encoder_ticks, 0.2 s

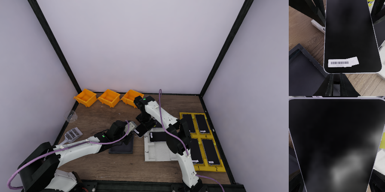R joints 35 127 116 -79 0 80, 349 -57 103, -2 -1 -100, -71 -71 2, 76. L joints -43 86 44 1 2 1, 294 27 107, 53 -54 -66, -71 -70 0, 7. Camera -83 -48 859, 69 0 -73, 2 -100 1
2449,3492,3370,1146,2044,2954,76,1554,3026,2548,2063,2076,2064,7

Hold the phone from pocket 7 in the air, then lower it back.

2444,3490,3369,1146,2040,2951,35,1555,3032,2554,2070,2078,2066,3
